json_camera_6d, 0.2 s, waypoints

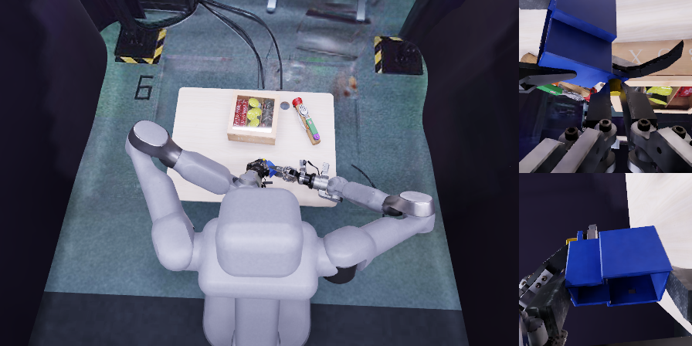R 50 -14 1322, -96 -26 14, 6 29 95, 74. L 18 -53 1290, 23 -39 89, -96 -24 14, 10. Camera 1374, 0 -30 -95
{"right": {"position": [0.050, -0.014, 1.322], "rotation": [0.288, -0.921, 0.263, 0.059, 0.291, 0.955], "gripper": 0.074}, "left": {"position": [0.018, -0.053, 1.290], "rotation": [-0.161, 0.888, 0.430, -0.960, -0.243, 0.142], "gripper": 0.010}}

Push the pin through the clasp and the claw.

{"right": {"position": [0.050, -0.011, 1.324], "rotation": [0.285, -0.921, 0.268, 0.065, 0.297, 0.953], "gripper": 0.034}, "left": {"position": [0.020, -0.050, 1.291], "rotation": [-0.165, 0.888, 0.430, -0.957, -0.250, 0.149], "gripper": 0.000}}
